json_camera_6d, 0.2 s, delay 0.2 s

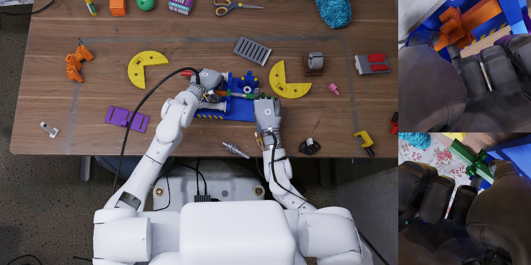R 209 -126 1329, 7 -47 88, -15 87 47, 17, tips -54 -155 227, -53 -180 227, -25 -142 130, -7 -150 124, 12 -154 121. L 75 -143 1328, 22 28 94, 6 -96 27, 17, tips -51 152 225, -52 177 225, -20 146 129, -1 148 123, 18 153 118. Camera 1279, 0 -29 -96
{"right": {"position": [0.209, -0.126, 1.329], "rotation": [0.986, 0.168, 0.006, -0.151, 0.869, 0.472], "gripper": 0.017, "thumb": [-0.054, -0.155, 0.227], "index": [-0.053, -0.180, 0.227], "middle": [-0.025, -0.142, 0.130], "ring": [-0.007, -0.150, 0.124], "little": [0.012, -0.154, 0.121]}, "left": {"position": [0.075, -0.143, 1.328], "rotation": [-0.975, 0.006, 0.222, 0.056, -0.961, 0.272], "gripper": 0.017, "thumb": [-0.051, 0.152, 0.225], "index": [-0.052, 0.177, 0.225], "middle": [-0.020, 0.146, 0.129], "ring": [-0.001, 0.148, 0.123], "little": [0.018, 0.153, 0.118]}}

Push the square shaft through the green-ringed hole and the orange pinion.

{"right": {"position": [0.216, -0.124, 1.327], "rotation": [0.987, 0.160, 0.012, -0.147, 0.868, 0.474], "gripper": 0.000, "thumb": [-0.054, -0.155, 0.227], "index": [-0.053, -0.179, 0.227], "middle": [-0.025, -0.142, 0.130], "ring": [-0.007, -0.150, 0.124], "little": [0.012, -0.154, 0.121]}, "left": {"position": [0.076, -0.143, 1.328], "rotation": [-0.975, 0.006, 0.222, 0.056, -0.961, 0.272], "gripper": 0.000, "thumb": [-0.051, 0.152, 0.225], "index": [-0.052, 0.177, 0.225], "middle": [-0.020, 0.146, 0.129], "ring": [-0.001, 0.148, 0.123], "little": [0.018, 0.153, 0.118]}}
